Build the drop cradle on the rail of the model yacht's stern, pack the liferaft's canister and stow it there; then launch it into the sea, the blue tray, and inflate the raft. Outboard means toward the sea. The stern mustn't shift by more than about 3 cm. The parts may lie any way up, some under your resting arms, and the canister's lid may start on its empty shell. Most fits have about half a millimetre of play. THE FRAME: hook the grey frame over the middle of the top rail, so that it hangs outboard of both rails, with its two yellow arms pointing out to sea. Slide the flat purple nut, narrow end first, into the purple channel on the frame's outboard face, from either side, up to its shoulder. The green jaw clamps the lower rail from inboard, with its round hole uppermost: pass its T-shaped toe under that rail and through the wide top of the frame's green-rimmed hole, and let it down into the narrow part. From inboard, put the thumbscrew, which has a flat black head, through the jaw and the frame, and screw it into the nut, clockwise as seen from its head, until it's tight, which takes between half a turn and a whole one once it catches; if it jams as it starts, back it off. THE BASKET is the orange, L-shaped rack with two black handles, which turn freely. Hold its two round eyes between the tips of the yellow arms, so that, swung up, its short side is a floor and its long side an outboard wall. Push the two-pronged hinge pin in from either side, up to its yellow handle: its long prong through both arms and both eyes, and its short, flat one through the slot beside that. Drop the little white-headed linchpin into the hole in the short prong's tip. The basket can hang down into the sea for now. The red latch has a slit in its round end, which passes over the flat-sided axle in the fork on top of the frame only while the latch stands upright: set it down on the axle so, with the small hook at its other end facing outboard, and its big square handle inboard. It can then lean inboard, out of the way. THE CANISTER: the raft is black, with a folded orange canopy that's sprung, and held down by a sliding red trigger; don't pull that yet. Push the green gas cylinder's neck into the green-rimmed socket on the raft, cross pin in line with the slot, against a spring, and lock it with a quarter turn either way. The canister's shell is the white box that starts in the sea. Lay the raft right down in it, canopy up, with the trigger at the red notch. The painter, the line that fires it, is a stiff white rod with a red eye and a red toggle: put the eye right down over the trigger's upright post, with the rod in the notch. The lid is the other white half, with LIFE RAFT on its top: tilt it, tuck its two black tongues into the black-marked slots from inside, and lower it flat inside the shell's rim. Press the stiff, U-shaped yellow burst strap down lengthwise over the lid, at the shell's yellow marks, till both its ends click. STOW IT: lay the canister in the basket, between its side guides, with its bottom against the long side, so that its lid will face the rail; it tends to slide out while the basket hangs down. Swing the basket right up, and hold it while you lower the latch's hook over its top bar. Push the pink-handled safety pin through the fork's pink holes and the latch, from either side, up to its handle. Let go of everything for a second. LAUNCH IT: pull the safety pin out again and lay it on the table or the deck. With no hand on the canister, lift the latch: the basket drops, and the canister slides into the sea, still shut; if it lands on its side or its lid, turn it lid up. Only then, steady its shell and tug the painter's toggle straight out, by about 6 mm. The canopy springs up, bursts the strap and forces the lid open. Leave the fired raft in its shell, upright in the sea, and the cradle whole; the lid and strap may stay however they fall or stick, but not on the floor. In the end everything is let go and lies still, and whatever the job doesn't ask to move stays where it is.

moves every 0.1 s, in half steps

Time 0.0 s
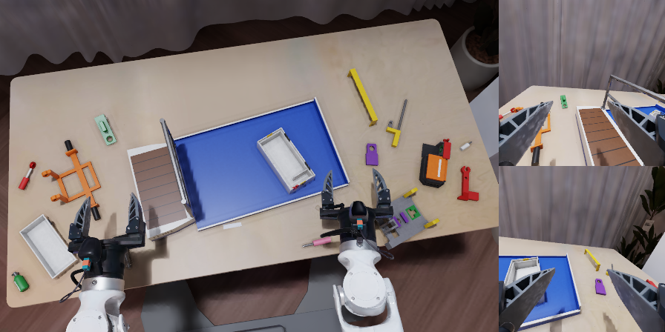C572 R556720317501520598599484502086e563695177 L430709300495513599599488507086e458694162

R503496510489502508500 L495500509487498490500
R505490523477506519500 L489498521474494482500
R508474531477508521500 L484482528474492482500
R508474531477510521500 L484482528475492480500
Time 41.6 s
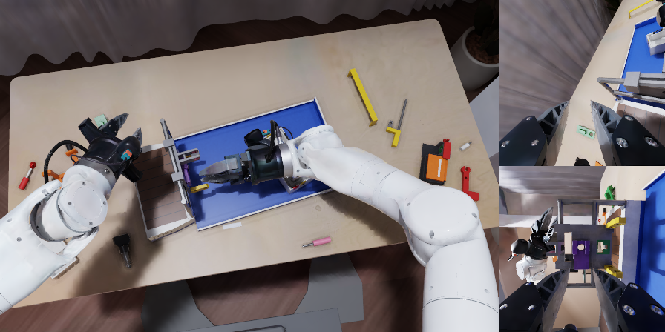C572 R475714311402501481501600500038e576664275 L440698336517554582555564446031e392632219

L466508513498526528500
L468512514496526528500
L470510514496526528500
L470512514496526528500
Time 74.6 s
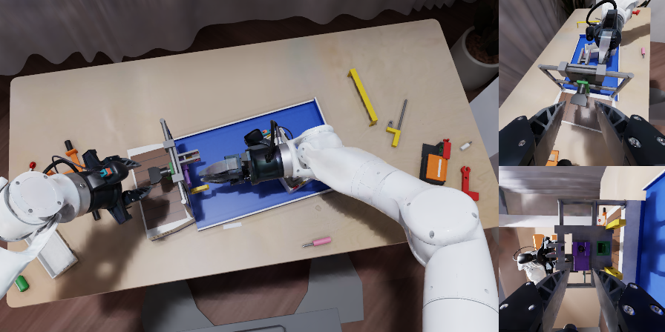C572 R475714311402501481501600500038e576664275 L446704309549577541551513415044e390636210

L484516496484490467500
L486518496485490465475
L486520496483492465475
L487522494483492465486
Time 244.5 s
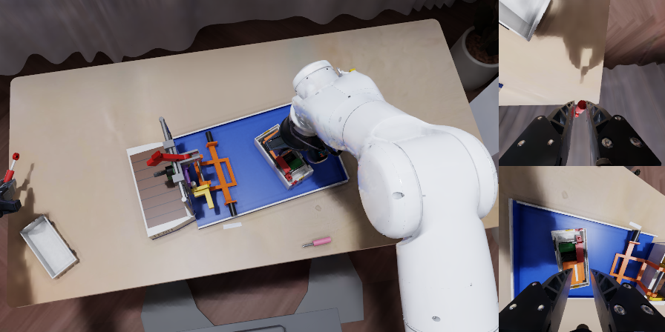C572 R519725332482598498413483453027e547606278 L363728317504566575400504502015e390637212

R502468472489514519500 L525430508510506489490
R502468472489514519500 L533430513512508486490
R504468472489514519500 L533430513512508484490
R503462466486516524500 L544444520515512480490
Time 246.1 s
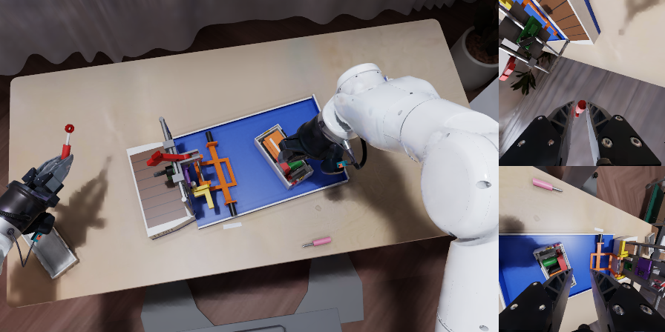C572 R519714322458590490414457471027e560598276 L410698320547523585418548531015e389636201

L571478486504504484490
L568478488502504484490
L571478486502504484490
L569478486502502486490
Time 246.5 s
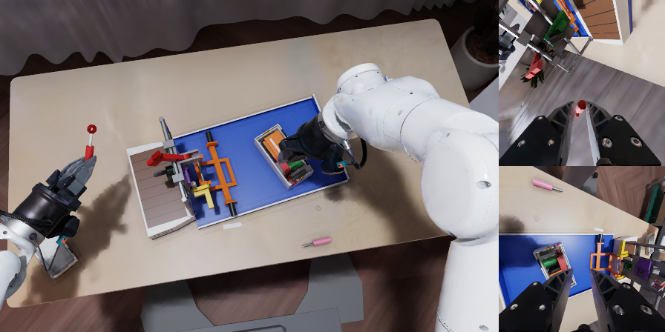C572 R519714322458590490414457471027e560598276 L423693317551516585424556534015e389636199

L571480486500502486490
L571478486498502486490
L569478484498502488490
L569478484500502488490
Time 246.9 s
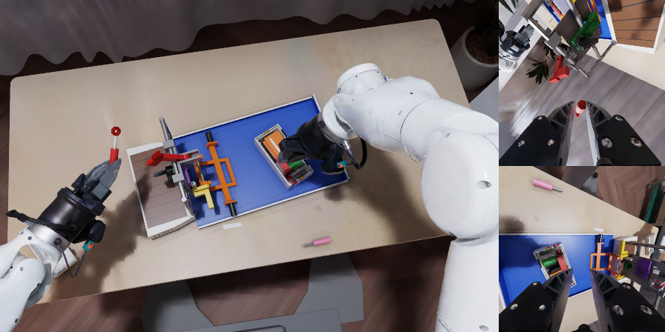C572 R519714322458590490414457471027e560598276 L437689314553512584430562535015e389636197

L571478486498500486490
L573482484496500487490
L573484482496502487490
L571488484496500487490
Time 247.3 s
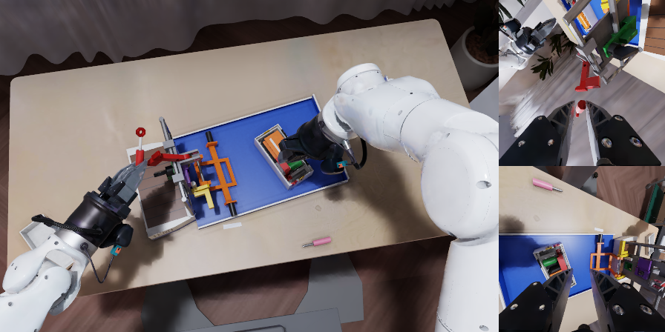C572 R519714322458590490414457471027e560598275 L451685312553509584435569533015e389636197

Re488500500 L573492484494500489490
Re488500500 L577494483492500489490
L575494483492500489490
L575500483492500489490
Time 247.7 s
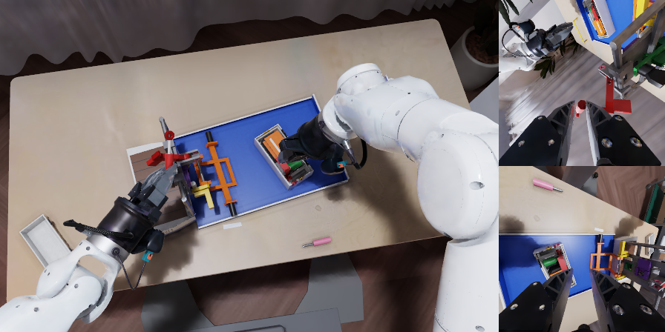C572 R519714322458590490414457471027e559598275 L463683310553509584440574529015e389636200

L575502485492498489490e504526527
L575510483490498488490e506532531
L575512485490498488490
L571522486489498490490
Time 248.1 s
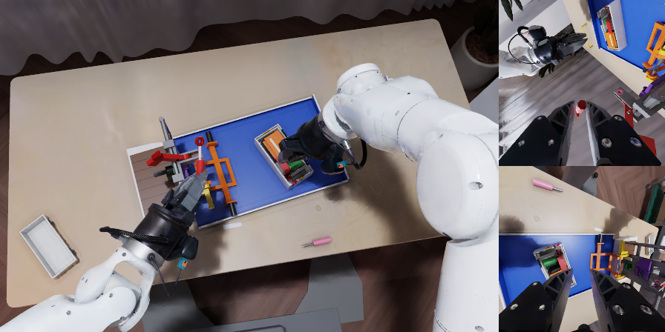C572 R519714322458590490414457471027e559598275 L479685307551511585445581522015e390643209

L569528486489496490490
L563542487489496492490
L558550488491498493490
L546560492491498495490
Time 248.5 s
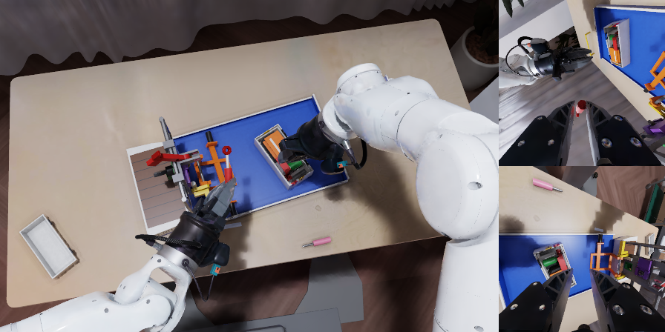C572 R519714322458590490414457471027e558598275 L491691305550513586449585517015e394649219

L539568496491496495490
L536568499493496495490e531562523
L536570499490496497490e532564515
L536566505491494495490
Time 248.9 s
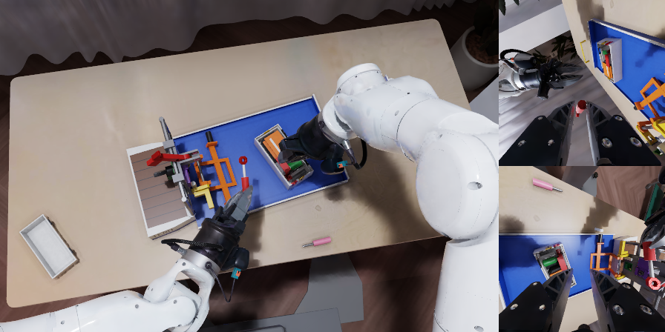C572 R519714322458590490414457471027e558598275 L499706305548517586452587509015e401662225

L541560508493496495490
L544556516491496495490
L545550525491494495490e547558513
L542536532492494497490e545554509
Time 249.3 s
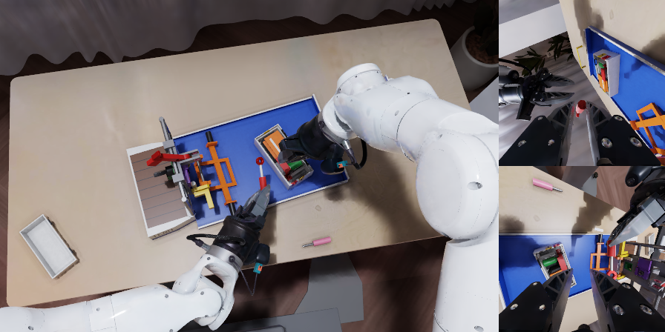C572 R519714322458590490414457471027e558598275 L509716308546520587455589503015e410671230

L536528533492496497490
L528514532496496497490
L514510516
L512508514496498497490e515520494
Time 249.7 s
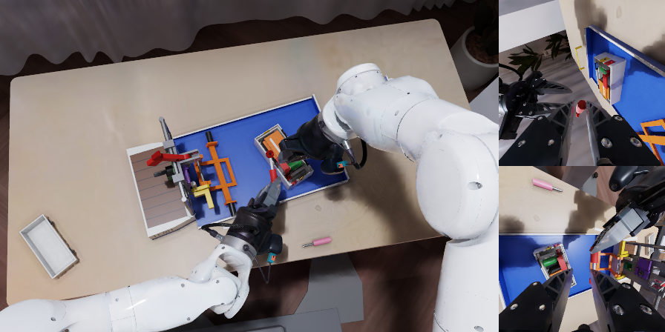C572 R519714322458590490414457471027e558598275 L514718313544522587456590500015e415676233

Re488500500 L514508516e517524492
Re488500500 L514506516
L510506514498498500490
L510506512
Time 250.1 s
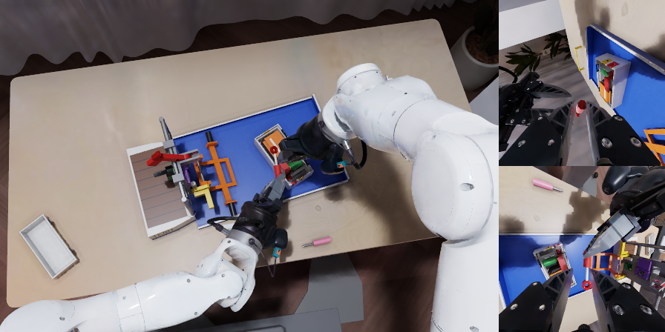C572 R519714322458590490414457471027e557598275 L516719316544522587457590498015e418679232

L510504512498498500490
L508504513e515516494
L508502513498498498490e513518492
L505506507
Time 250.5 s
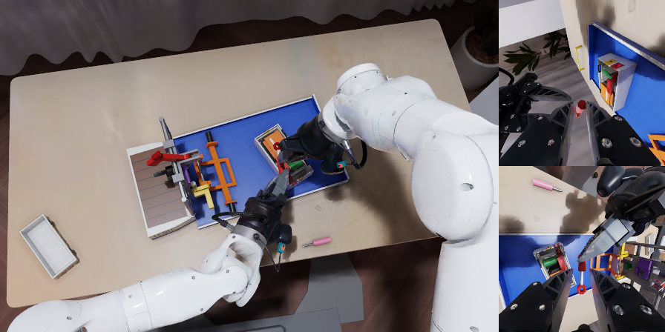C572 R519714322458590490414457471027e557598275 L518719318543523587458591497015e421681232

L502504502
L500504500
L500504500
L500504500
L500504500
hold
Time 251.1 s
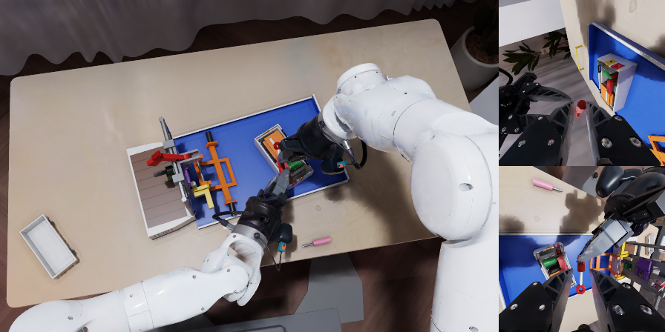C572 R519714322458590490414457471027e557598275 L518720319543523587458591497014e421682232

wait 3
R496510497496500499500
R492518497494500501500
R490518497494500501500
R492514497
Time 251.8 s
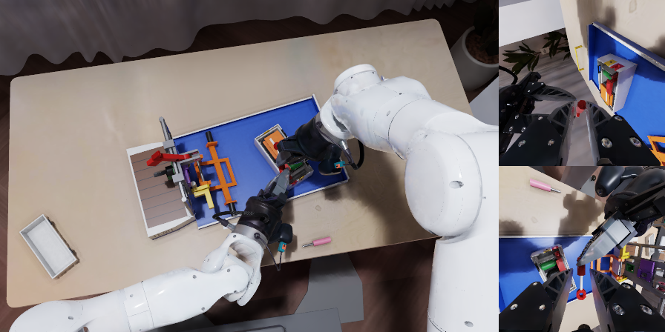C572 R518716322458590487414456473027e556600277 L518720318543523587458591497014e421682232

R492514497
R492514497
R492514499
R494510499
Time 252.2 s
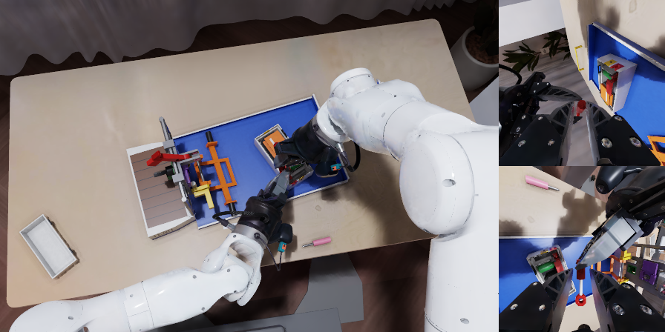C572 R517719321458590486415456473027e556602277 L518720318543523587458591497014e421682232

R494508499
R496506499500500500473
R498504500500500500473
R498502500500500500487
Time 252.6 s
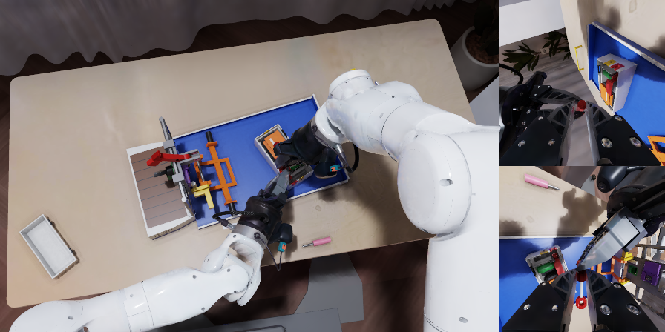C572 R517719321458590487414456473013e555603278 L518720319543523587458591497014e421682232

R498500500500500500488
R498500500500500500488
R498500500500500500488
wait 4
L500500500500500500514
L500500500500500500509
L500500500500500500506
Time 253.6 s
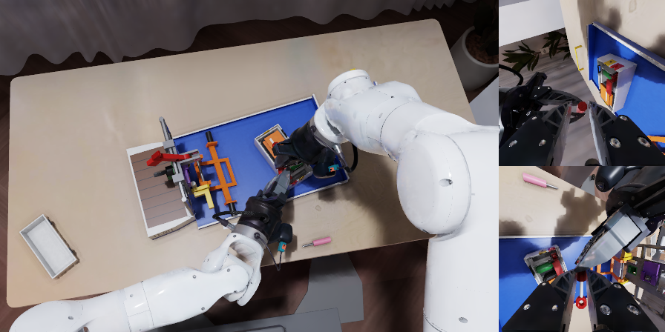C572 R516719321458590487414456473013e555603278 L518720319543523587458591497023e421682232

hold
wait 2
L494496485
L488494474
L486494470
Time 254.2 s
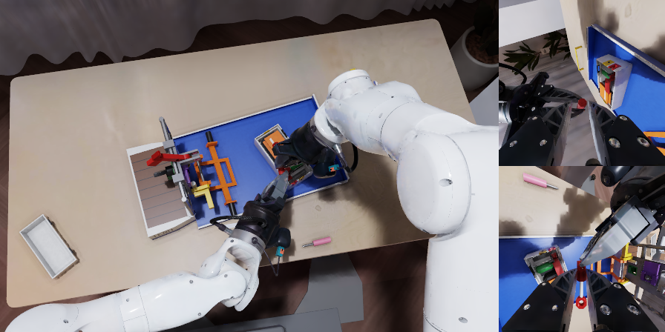C572 R516719321458590487414456473013e555603278 L517719315543523587458591497023e419681231

L492496483
L494496485
L490496484e491506477
L490498484e492508473
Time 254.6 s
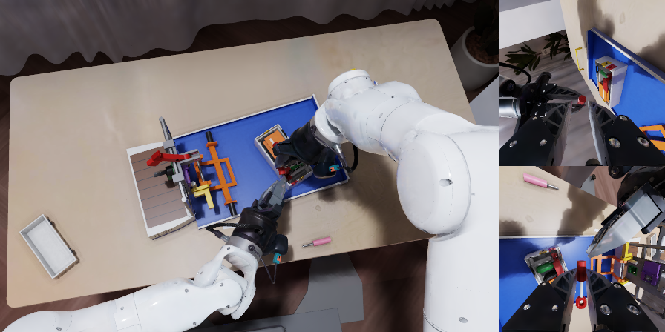C572 R516719321458590487414456473013e555603278 L515718312543523587458591497023e417681228

L492498487
L492494489
L492494487
L494498489
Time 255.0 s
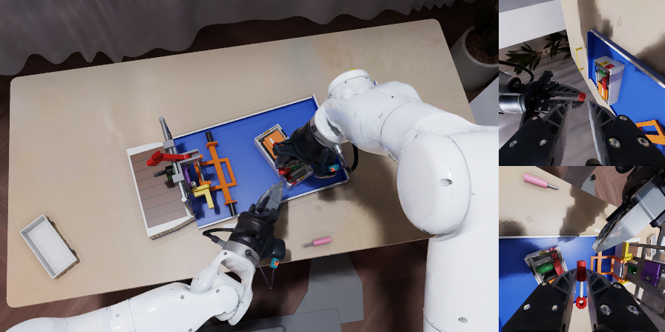C572 R516719321458590487414456473013e555603278 L514718310543523587458591497023e416681226

L497500493
Le500506488
Le499506490
hold
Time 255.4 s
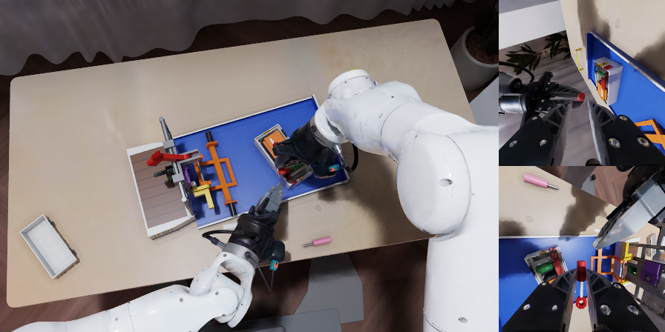C572 R516719321458590487414456473013e555603278 L514718309543523587458591496023e415682224

hold
hold
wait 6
R509514493499492490490 L484496486500500502500
R520528487499486478490 L466492469497500504500
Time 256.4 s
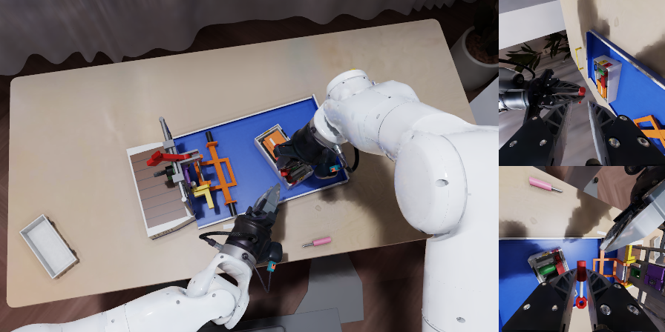C572 R518721320463592485413460470013e553603278 L511717308543524587457590496023e413680223

R522536485500482472490 L456490457497500506500
R523536483500480472490 L454488453497502508500
R523536483500480472490 L447494460493510517500
R523536483500482472490 L444496470490516525500e445440462
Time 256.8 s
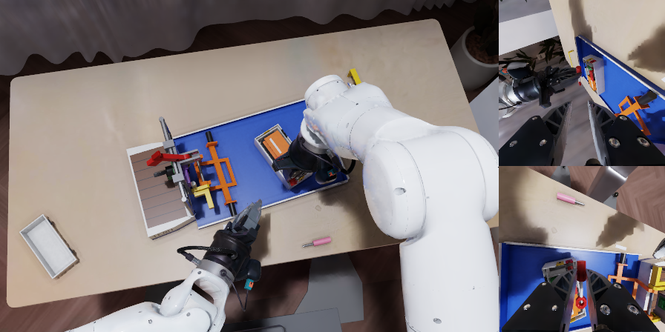C572 R523728317482597481412476460013e546605278 L502716300543530585450587495023e404673217

R523536483500482472490 L436492481493512523500e451440461
R523536483500480472490 L436494481493510519500
R523536483500480472490 L434500480493508517500
R523538483500480472490 L434496484496506516500
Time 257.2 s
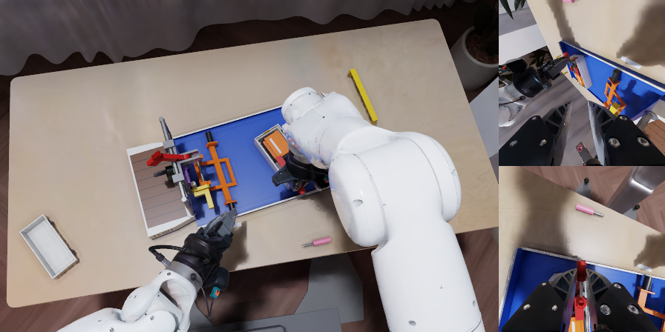C572 R528735313504598480414493449013e538610277 L489716295545542579437577495023e395660209

R512522490500488484490 L434498484496504516500
R501508496501496496490 L433498486498504516500
L433500486498504514500
L431502486496502514500
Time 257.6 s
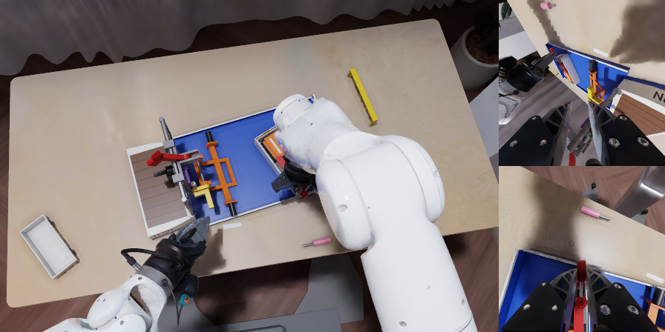C572 R530738312512597481417499444013e535612277 L473717291541550576427568494023e390647200

L431504486496498516500
Re512498504 L433504488496498516500
Re514498504 L433506488496498516500
L431506490498496516500
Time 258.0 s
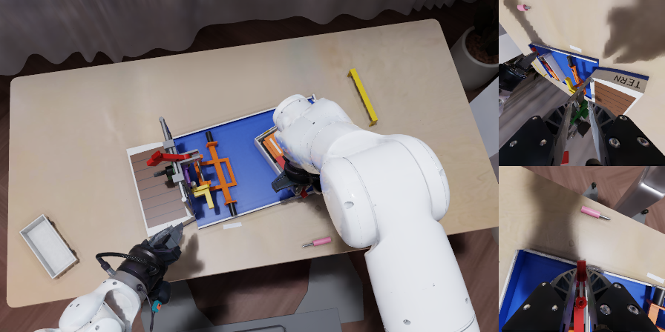C572 R529738312512597481417499444013e536612277 L459719288534557575420559491023e389638193

L433508490496494516500
L433510490496492516500
L428510494496490516500
L428512494496490516500
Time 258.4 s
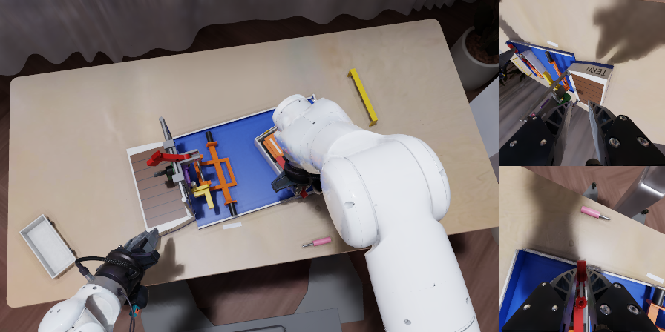C572 R529738312512597481417499444013e536612277 L445721285523563574415550484023e389633189

L426514493495490518500
L426514493495488520500
L426516495495486520500
L428518496493486519500
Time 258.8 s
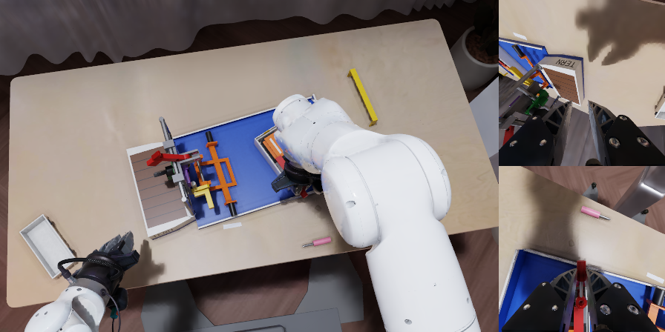C572 R529738312512597481417499444013e536612277 L431724284508568573411537475023e390630187

L428520498493484521500
L429522500493482521500
L433522500493480521500
L431524500491478523500
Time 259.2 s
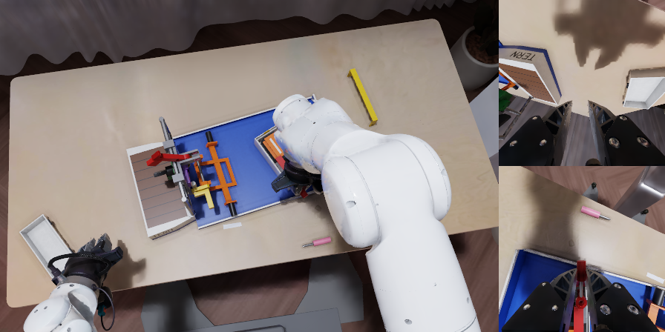C572 R529738312512597481417499444013e536612277 L416729283487572568410520461023e390632189

L433524502491478523500
L433522504491478523500
L439520505491478523500
L445518506491476523500
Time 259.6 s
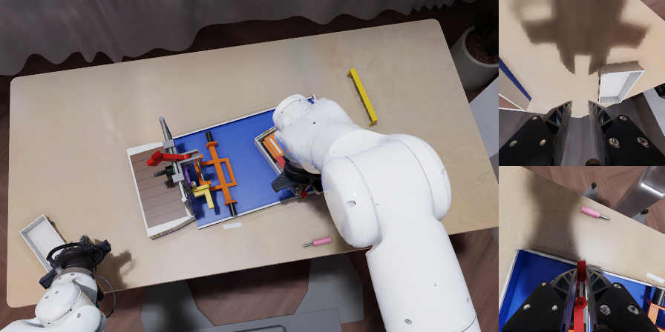C572 R529738312512597481417499444013e536612277 L404733283467573559415504447023e389638193

L450520511493480521500
L458520514493486517500
L464518511494488511500e506542513
L472514512497492508500e507534507
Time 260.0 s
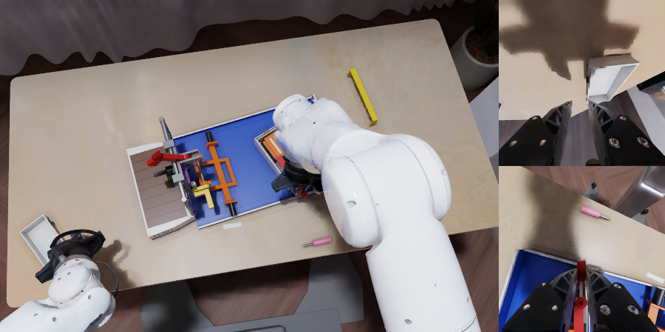C572 R529738312512597481417499444013e536612277 L395737285451571550422490438023e390646199

L477518507497494504500
L481514507499496504500
L485510506
L487510504500498502500
